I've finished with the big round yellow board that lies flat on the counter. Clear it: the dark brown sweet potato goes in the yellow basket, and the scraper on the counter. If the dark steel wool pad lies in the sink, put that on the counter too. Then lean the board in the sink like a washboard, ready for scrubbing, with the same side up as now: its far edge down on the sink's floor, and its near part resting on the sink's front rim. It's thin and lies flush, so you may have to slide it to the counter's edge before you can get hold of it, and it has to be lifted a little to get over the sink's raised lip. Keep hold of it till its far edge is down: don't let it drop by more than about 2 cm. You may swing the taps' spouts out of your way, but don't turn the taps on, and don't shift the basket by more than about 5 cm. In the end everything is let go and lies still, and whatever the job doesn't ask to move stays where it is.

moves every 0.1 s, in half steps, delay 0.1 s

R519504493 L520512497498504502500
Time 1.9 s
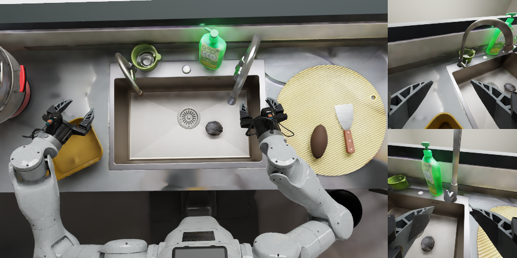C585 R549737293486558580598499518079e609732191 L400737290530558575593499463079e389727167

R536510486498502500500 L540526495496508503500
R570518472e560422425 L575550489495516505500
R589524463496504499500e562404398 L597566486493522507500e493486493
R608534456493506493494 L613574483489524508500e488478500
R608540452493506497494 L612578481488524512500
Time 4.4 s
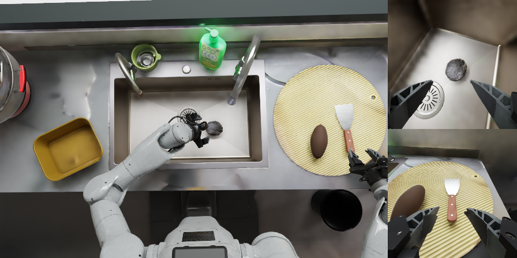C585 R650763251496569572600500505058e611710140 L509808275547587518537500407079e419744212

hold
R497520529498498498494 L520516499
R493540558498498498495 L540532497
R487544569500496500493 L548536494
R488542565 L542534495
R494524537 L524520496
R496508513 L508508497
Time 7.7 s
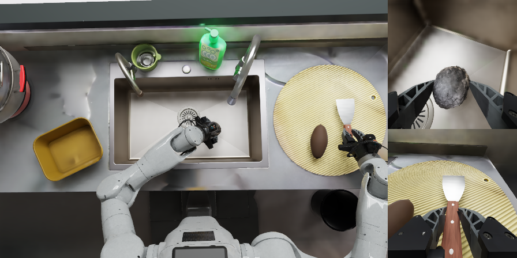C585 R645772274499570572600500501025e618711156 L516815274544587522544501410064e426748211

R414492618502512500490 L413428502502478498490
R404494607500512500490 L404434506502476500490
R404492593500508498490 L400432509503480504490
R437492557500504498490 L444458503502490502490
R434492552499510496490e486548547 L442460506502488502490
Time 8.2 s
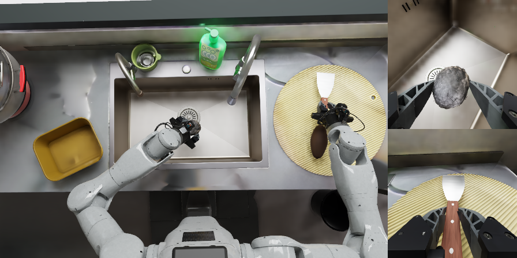C585 R623773298507570571599501489025e621708177 L494799275540586531561500421064e406738205

R399492565502514498490e461620555 L423446501500480498490e441450475
R355486581507512505490 L398432511502476502490
R353480579509512505490 L402430510502478502490
R360488570505512503490 L404432508502478500490
R361492566503512504490 L402434506502478502490
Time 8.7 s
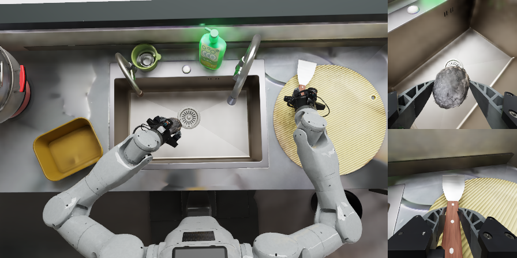C585 R596773314521570568596498473025e608731194 L470783276533587538576499435064e392724197

R388508559503510504490 L406434506502478502490e455426461
R413524551503506504490 L408436507502478502490e459420462
R456532528e471508531 L424448509502484502490
R481532509e494498511 L444460505502488500490
R502518502 L472478503502494500490
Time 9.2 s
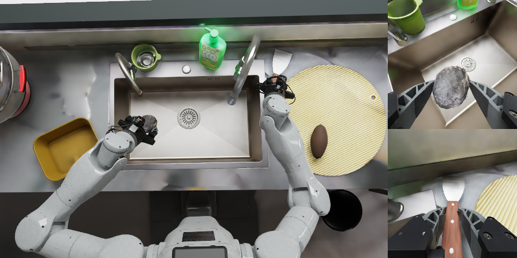C585 R577778323522570568595501468025e594740208 L451770277526587543585500448064e384711189

R504506499 L490492504
hold
hold
hold
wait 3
R502500500500500498522 L483500509500496500490
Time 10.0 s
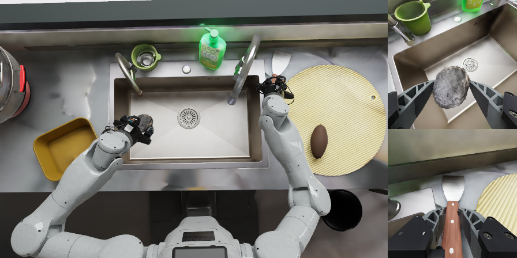C585 R578779323523570568595500468025e594740208 L448769277525586544586500449064e383708187

R500498500500500498522 L467500520500494500490
R495476485500500500521 L429500538500488500490
R489454471500498500506 L407500550500486500490
R503434443500496500507 L390498559500482502490
R516428416500494500506 L388498559498482502490
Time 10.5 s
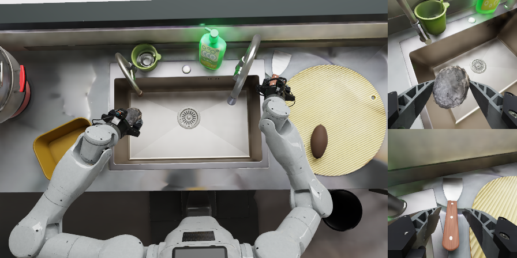C585 R577771317522570568595500469051e599737202 L432769287522586546590500457064e382707187

R548448397500492500508 L386500560498482500490
R567476390500490500506 L391502561500482498490
R580490383497492496508 L388502559500482500490e507496527
R577492380495490495505 L390502559498482500490e508496535
R577494380495488495508e520446351 L394506556500482500490
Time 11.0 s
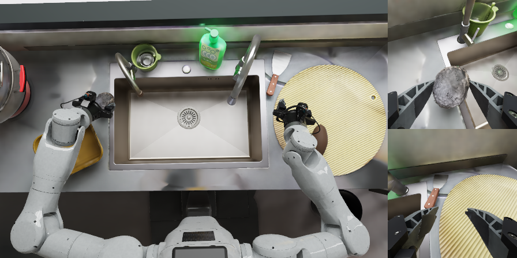C585 R590762294517569570597502475062e615725179 L407769300516587547595500469064e383707192

R580496369493488497506e473506328 L401512553500484500490
R593494353494490499508e446518312 L429532536498490500490
R605492349493494497505e435494318 L457548521
R599496364493498497508 L481550507
R586498382496496499506 L492540499
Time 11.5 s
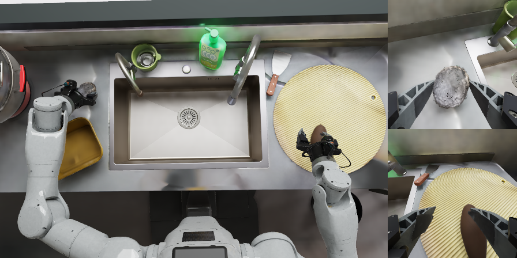C585 R608759265509571570599500487074e610720145 L389775310512587549597500477064e387709200

R556518446e486446450 L499524496500500500516
R535540502e521462507 L499512496500500500516
R506532513 L500504498500500500513
R500516500 Le498490502
R500504498 Le498490502
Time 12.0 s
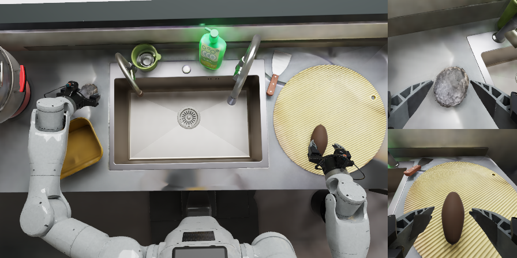C585 R618763258509571570599499488078e607712135 L389779310512586549597499477078e387710201

R500504498 L496500499
hold
hold
hold
hold
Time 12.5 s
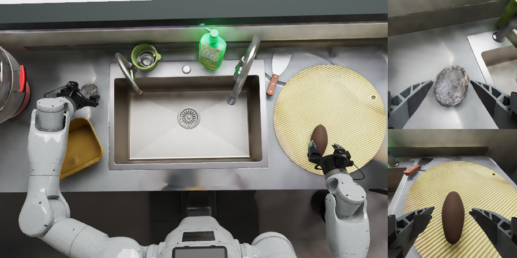C585 R618763257509572569599499488078e607712135 L389779310512587549597500477078e387709201

hold
hold
hold
R500508502 L497494496
R501514504500498500500 L497488494
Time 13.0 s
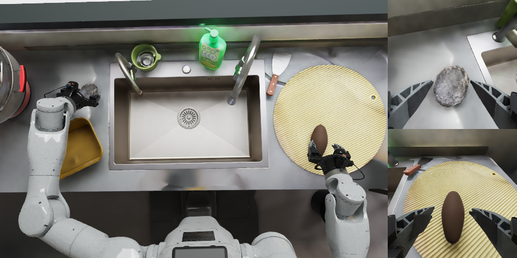C585 R618763257509572569599499488078e607712135 L389779310512587549597500477078e387709200

R501518506 L499484492
R501520506 L501484492
R501520506498498500500 L501484492
R501518506 L501484492
R501512506 L501486494
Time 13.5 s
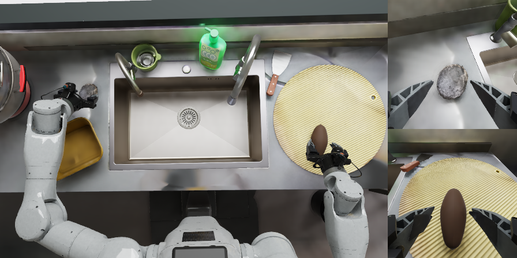C585 R618769259508572569599499490078e609712137 L388775308512587549597500477078e385707198

R499512506 L501488494
R499514508 L501486494
R499516508500498500500 L499484492e495480495
R501518508 L501484492e495478495
R501518508 L499486492
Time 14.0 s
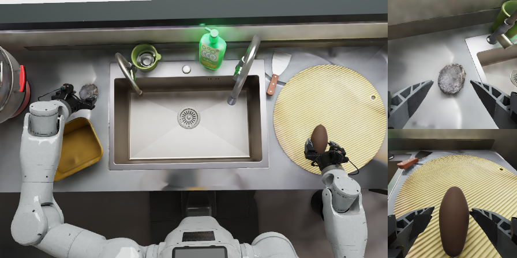C585 R618773260507572569600500490078e610712139 L388772306512586549597499477078e384705196

R499518506 L501486494
R501512506 L501488494
R501502504502498500460 L501488494
R500496500502498500460 L501486494
R500498498500500502460 L501490496
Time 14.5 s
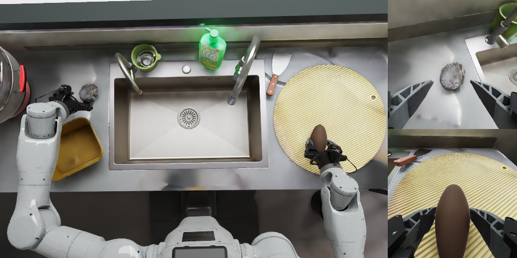C585 R618775261506572569600500491063e611712140 L387769304512587549597500477078e383703194

R500498500500500500460 L504496497
R500498500500500500460
R500498500500500500460
hold
R493470505 L512478484506512501500
R485444509 L521456468512524502500
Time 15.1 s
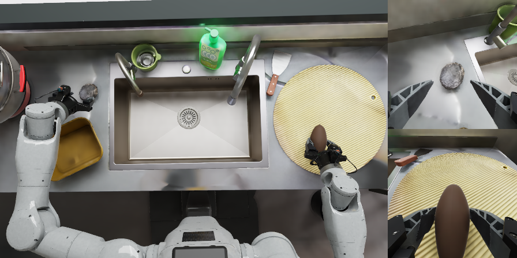C585 R618775260506574567600500491064e611712140 L388766303514586550596500473078e382700190

R444432519501490506490 L553454442523538504500
R406442522500480510490 L585462425530550507500
R380462520498472514490 L605486410528556508500
R371480515495468517490e529474538 L613498410527554506500
R366492510493466519490e533466549 L615502410527554506500
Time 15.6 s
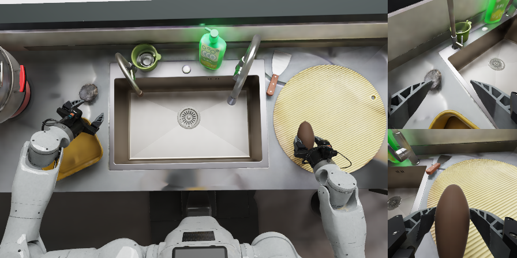C585 R598764263490575565599510505064e613711144 L405757288531573561580515441078e380692172

R366496508493464517490 L617500414527554506500
R365498506491466520490 L615498424529554505500
R365496506493466519490 L615496436529556505500
R365494504493466517490 L603496450529558505500
R367496502493468517490 L593494462531558505500e497502521
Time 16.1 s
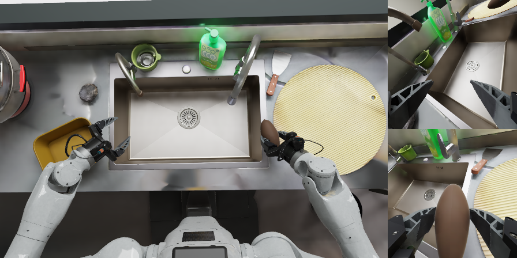C585 R563763265458575552590528532064e620703161 L434755270557558557541541418078e381686162

R368494502495470517490 L589492473533558505500e493512534
R370496497492470515490 L589490477533560505500
R369498495492468515490 L586488484533558505500
R371500495492468515490 L587486488534558507500
R371502491490470516490 L590484491536558506500
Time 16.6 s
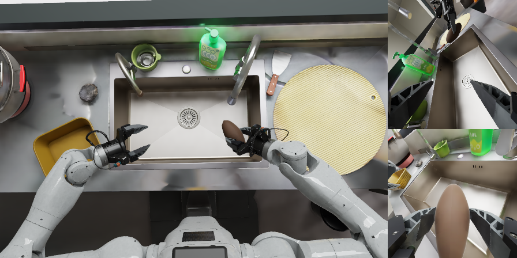C585 R529761265434568533572545552064e621690190 L458753263581548535493567426078e380692171

R371502491492470515490 L590482491535558504500
R379500494494470513490e427458624 L586496496527544504500
R390500494494474513490e421468610 L584508502519530503500
R426502496497482507490 L572518504508514501500
R455502497497488505490 L556522509
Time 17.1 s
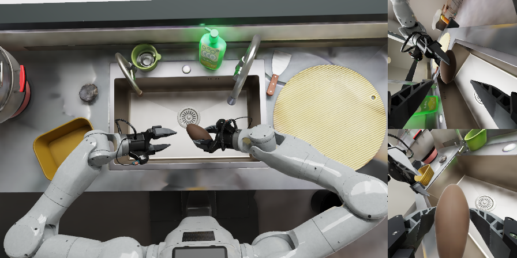C585 R499761263420560511551557564064e607680220 L480752261588546512465581452078e382703187

R478498502499496504490 L531516501
R492498503 L510506498e505516503
R496498503e495492505 Le502512500
R496496501e494492503
hold
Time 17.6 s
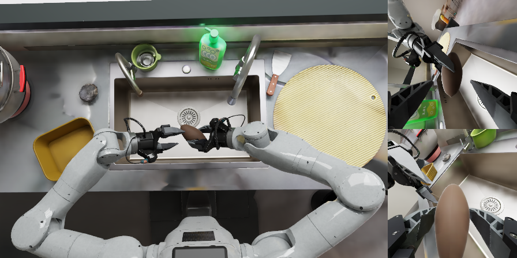C585 R495761263419558508548559565064e603679224 L485754262588545512465581453078e383707190

hold
hold
hold
hold
hold
